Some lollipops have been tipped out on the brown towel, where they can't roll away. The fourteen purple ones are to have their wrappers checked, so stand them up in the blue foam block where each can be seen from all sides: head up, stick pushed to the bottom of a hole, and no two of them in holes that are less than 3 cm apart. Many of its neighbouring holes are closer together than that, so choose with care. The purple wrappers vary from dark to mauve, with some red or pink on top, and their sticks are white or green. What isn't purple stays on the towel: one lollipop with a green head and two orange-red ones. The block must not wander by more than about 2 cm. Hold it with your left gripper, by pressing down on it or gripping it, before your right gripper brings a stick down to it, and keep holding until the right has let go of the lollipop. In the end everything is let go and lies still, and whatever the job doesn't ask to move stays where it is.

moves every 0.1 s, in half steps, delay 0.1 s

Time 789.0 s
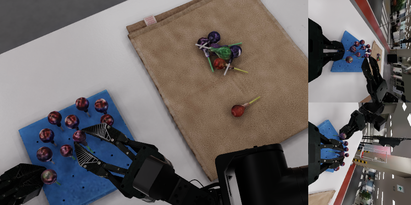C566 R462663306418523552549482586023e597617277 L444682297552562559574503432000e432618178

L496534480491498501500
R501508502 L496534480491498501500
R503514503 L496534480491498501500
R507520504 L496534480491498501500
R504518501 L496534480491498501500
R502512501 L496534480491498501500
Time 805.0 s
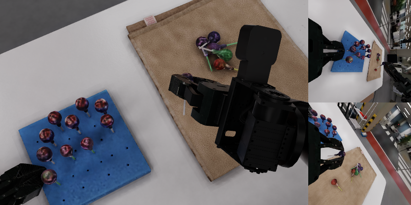C566 R505658328461562568591538518027e615606280 L444682297552562559574503432000e432618178

R404510397542442513490 L496532480491498501500
R407514402542442513490 L496534480491498501500
R409520409543440511490 L496534480491498501500
R409524414543440509490 L496534480491498501500
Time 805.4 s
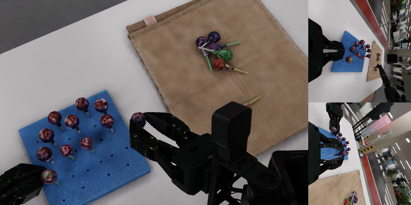C566 R483657308426534558567532567027e613611276 L444682297552562559574503432000e432618178

R426528433538450505490e472530483 L496534480491498501500
R442530451530460503490e471526485 L496534480491498501500
R465530477518476501490 L496534480491498501500
R480526492510486501490 L496534480491496501500
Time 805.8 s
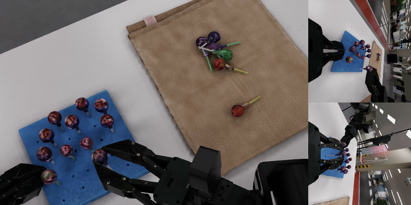C566 R470662296410519539542517589027e608616274 L444682297552562559574503432000e432618178

R490516497504494499490 L496534480491498501500
R496508501 L496534480491498501500
L496534480491498501500
L496534480491498501500
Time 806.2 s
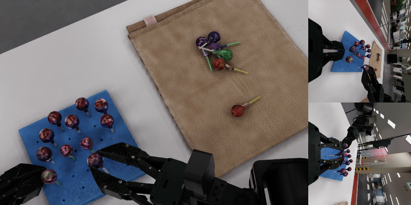C566 R469663296409518537540515590027e606617273 L444682297552562559574503432000e432618178

L496534480491498501500
L496534480491498501500
L496534480491498501500
L496534480491498501500
L496534480491498501500
R502508499 L495532482491498501500
R505514497 L495532482491498501500
R506516495 L496534480491498503500
R506514495 L496534480493498504500
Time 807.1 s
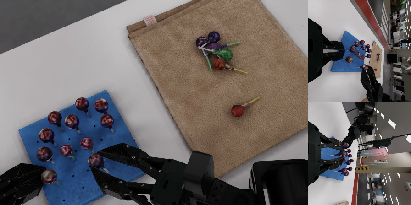C566 R470666296409519537540515590027e606617273 L444682297552562559574502432000e432618178

R503508497 L496534480493498502500
R501506496 L496534480491498501500
R499504498 L496534480491498501500
R499504498 L495532482491498501500
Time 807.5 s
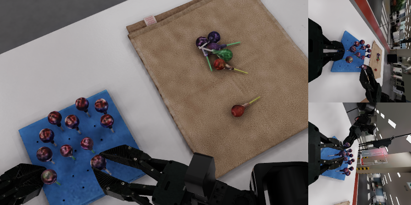C566 R470667296409518537540515590027e605618272 L444682297552562559574503432000e432618178

R499506498 L495532482491498501500
R497506497 L496534480491498501500
R498508499 L496534480491498501500
R498508499 L496534480491498501500
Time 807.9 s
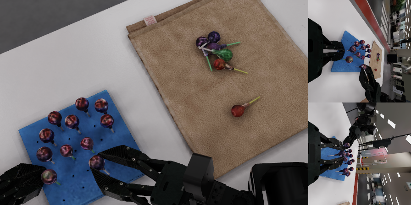C566 R469667296409518537540515591027e605618272 L444682297552562559574503432000e432618178

R498506501 L496534480491498501500
L496534480491498501500
L496534480491498501500
L496534480491498501500
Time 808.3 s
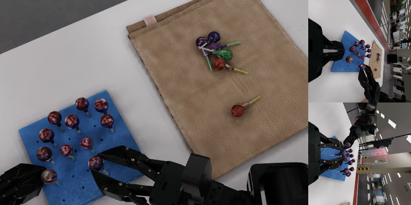C566 R469668296409519537540515590027e604618272 L444682297552562559574503432000e432618178

L496534480491498501500
L496534480491498501500
L496534480491498501500
L496534480491498501500
L496534480491498501500
R505500497 L496534480491498501500
R512500495 L496534480491498501500
R516500495 L496534480491498501500
R512502495 L496534480491498501500
R512504495 L496534480491498501500
R517506493 L496534480491498501500
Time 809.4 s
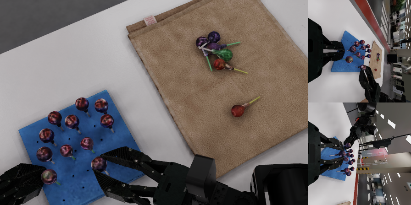C566 R471668296409518537540515591027e606618272 L444682297552562559574503432000e432618178

R517508493 L496534480491498501500
R515512492 L496534480491498501500
R515516492 L496534480491498501500
R514520494 L496534480491498501500
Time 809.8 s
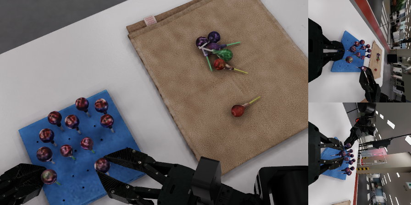C566 R472668295409517537540515591027e607618271 L444682297552562559574503432000e432618178

R512526495 L496534480491498501500
R509526497 L496534480491498501500
R507522496 L496534480491498501500
R502514499 L496534480491498501500
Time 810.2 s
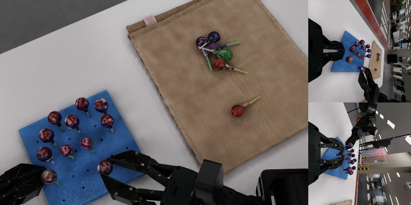C566 R473670295409517537540515591027e607619270 L444682297552562559574503432000e432618178

R498510499 L496534480491498501500
R496506501 L496534480491498501500
R496502501 L496534480491498501500
L496534480491498501500
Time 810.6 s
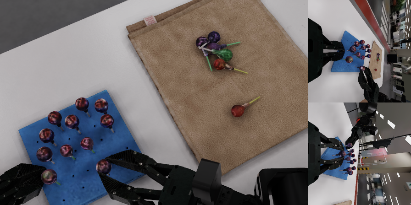C566 R472670295409518537540515591027e606619271 L444682297552562559574503432000e432618178

L496534480491498501500
L496534480491498501500
L495532482491498501500
L495532482491498501500
L496534480491496501500
L496534480491496501500
L496534480491498501500
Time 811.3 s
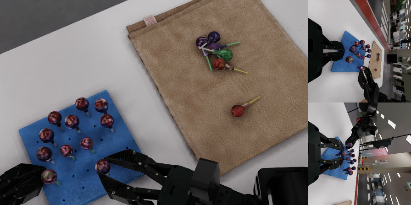C566 R472670295409518537540515591027e606619271 L444682297552562559574503433000e432618178

L496532480491498501500
L495532482491498501500
R500502500500500500514 L495532482491498501500
R500502500500500500507 L496532480491498501500
R500502500500500500505 L496534480491498501500
L496534480491498501500
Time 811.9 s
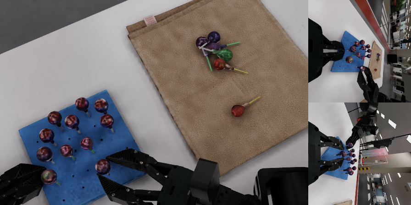C566 R472670295409519537540515590033e607618271 L444682297552562559574503432000e432618178

L496534480491498501500
L496534480491498501500
R512488495 L496534480491498501500
R526480489 L496534480491498501500
R544478505499510498500 L496534480491498501500
R554480521495522494500 L496534480491498501500
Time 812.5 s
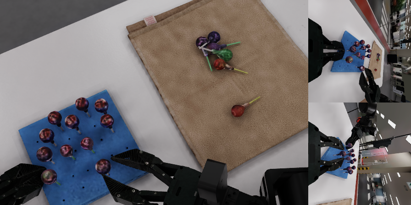C566 R477668295410519540543515589033e610617271 L444682297552562559574503432000e432618178

R568480550486548491500 L496534480491498501500
R577482576479570487500 L496534480491498501500
R572482579473574492500 L496536480491498501500
R567482581470574497500e479528475 L496536480491498501500
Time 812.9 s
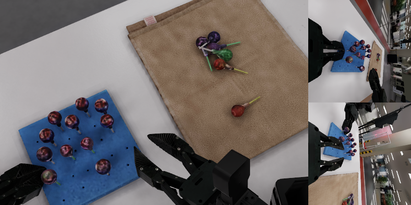C566 R494666310440535572579520557033e613616269 L444682297552562559574503432000e432618178

R566488585463572499500e471528479 L496534480491498503500
R567488590459570504500 L496534480491498503500
R564484597455566509500 L496534480491498501500
R565486602452564514500 L496532480491498501500
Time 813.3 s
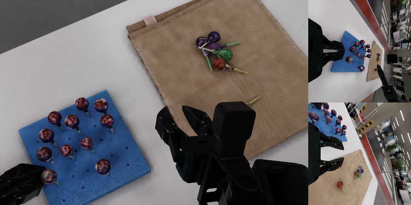C566 R509668326480561576596530502033e607620268 L444682297552562559574503432000e432618178

R567484610449560522500e474498517 L495532482491498501500
R567488608446556527500e478492523 L495532482491498501500
R573490610444550533500 L496534480491498501500
R572488614445544542500 L496534480493498502500
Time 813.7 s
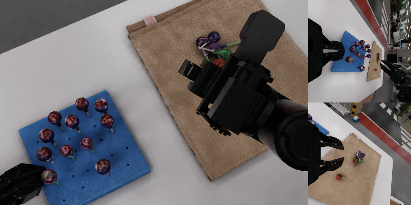C566 R521668345490588547580535451033e603618273 L444682297552562559574503432000e432618178

R572488618447534549500 L496534480493498502500
R572494614448528555500 L496534480491498501500
R566496600460522548500 L496534480491498501500
R553500581470516543500 L496534480491498501500
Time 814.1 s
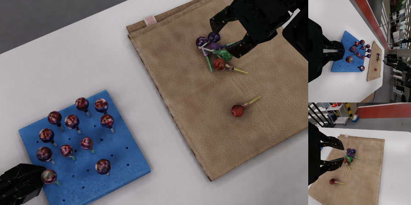C566 R533668365462591516555536425033e603611281 L444682297552562559574503432000e432618178

R529506549482508532500 L496534480491498501500
R519506533490508520500 L496534480491498501500
R502502513495502511500 L496534480491498501500
R501498509 L496534480491498501500
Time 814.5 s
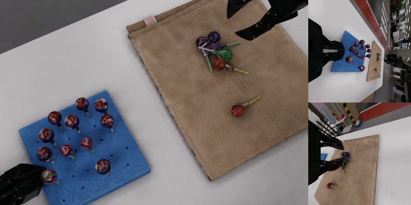C566 R537670372448585509546537419033e601607286 L444682297552562559574503432000e432618178

R499494504 L496534480491498501500
R499496502 L496534480491498501500
L496534480491498501500
L495534482491498501500
L495532482491498501500
L496532480491496503500
L496532480491496503500
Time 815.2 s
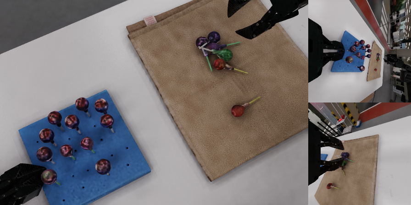C566 R537670372447585509546537419033e600606287 L444682297552562559574503433000e432618178

L496532480491498501500
L496534480493498502500
L496534480493498502500
L496534480491498501500
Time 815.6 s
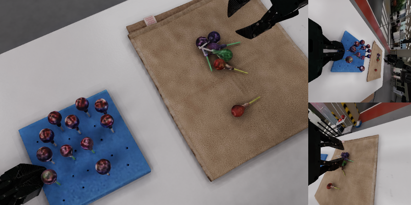C566 R537670372447584509546537419033e600606287 L444682297551562559574503433000e432618177

L496534480491498501500
L496534480491498501500
R496504501501500498500 L496534480491498501500
R493510502499500496500 L496534480491498501500
R489514501 L496534480491498501500
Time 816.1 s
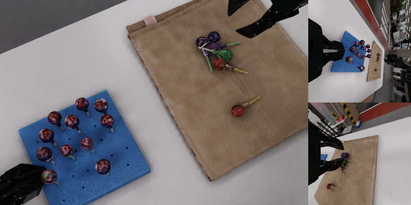C566 R537670373448585509546537419033e599606287 L444682297551562559574503433000e432618177

R490516499497500495500 L496534480491498501500
R492518500 L496534480491498501500
R490518497497498495500 L496534480491498501500
R492518498497498495500 L496534480491498501500
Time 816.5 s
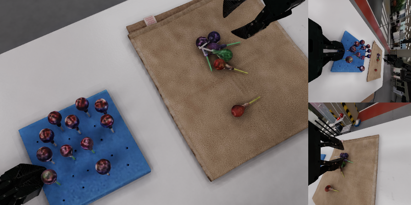C566 R535673373451586508547535419033e597605288 L444682297551562559574503433000e432618177

R490516499 L496534480491498501500
R494514500499500496500 L496534480491498501500
R494514498 L496534480491498501500
R492516498499498498500 L496534480491498501500
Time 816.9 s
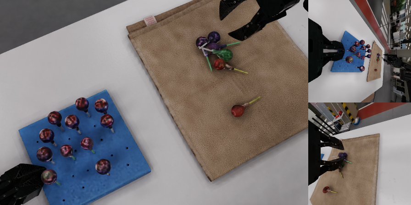C566 R533675373452587508548534419033e594604290 L444682297551562559574503433000e432618177

R492518498497498497500 L495534482491498501500
R492518500 L495532482491498501500
R490516499 L496532480491498501500
R494516498499500496500 L496532480491498501500
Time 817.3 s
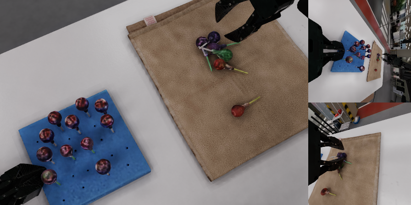C566 R532677374453588507549532419033e591603291 L444682297551562559574503433000e432618178

R494516498 L495532482491498501500
R492516498 L495532482491498501500
R495516496 L496534480491498501500
R495512496 L496534480491498501500
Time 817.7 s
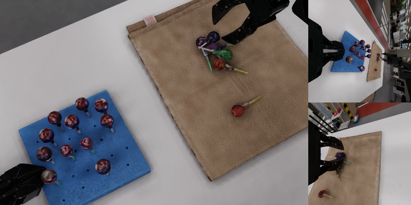C566 R531680374454589507549532419033e589602292 L444682297552562559574503433000e432618178

R494510498 L496534480491498501500
R497508497 L496534480491498501500
R499506498 L496534480491498501500
R501504496 L496534480491498501500
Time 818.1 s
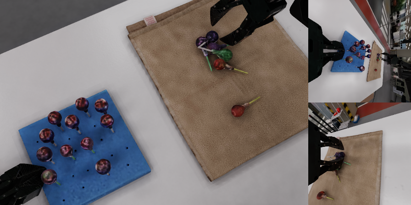C566 R530680374454589507549532419033e587602292 L444682297552562559574503433000e432618178

R501504496 L496536480491498501500
R501504496 L496536480491498501500
R501504498 L496534480491498501500
R501504498 L496534480491498501500
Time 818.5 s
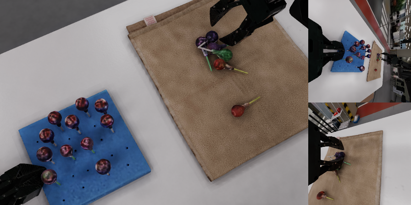C566 R530681374454589507549532419033e587602292 L444682297552562559574503433000e432618178

R501504498 L496534480491498501500
R501504496 L496534480491498501500
R501504496 L495532482491498501500
R501506496 L495532482491498501500
R501504496 L496532480491498501500
R501504498 L496534480491498501500
R501508496 L496534480491498501500
R501510496 L496534480491498501500
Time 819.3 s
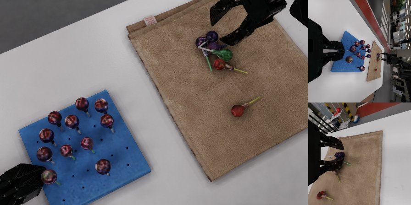C566 R530680374454589507549532419033e587602292 L444682297552562559574503433000e432618178

R501512496 L496534480491498501500
R501512496 L496534480491498501500
R499508496 L496536480491498501500
R499506496 L496536480491498501500
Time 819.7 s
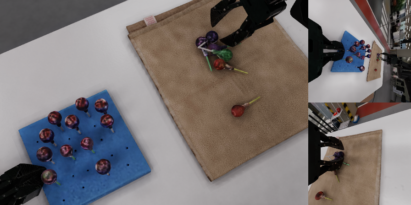C566 R531682374454589507549532419033e587602292 L444682297552562559574503432000e432618178

R499506496 L496534480491498501500
R499504496 L496534480491498501500
R499504496 L496534480491498501500
R499506496 L496534480491498501500
R501506496 L495532482491498501500
